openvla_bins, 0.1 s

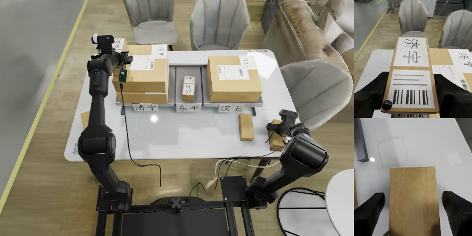R 516 57 994, 14 1 99, 96 23 -14, 83. L -255 -267 832, -1 -48 87, 100 0 1, 60. Camera 954, -1 -50 -87

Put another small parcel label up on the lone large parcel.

128 128 128 128 128 128 156 128 128 128 128 128 128 149
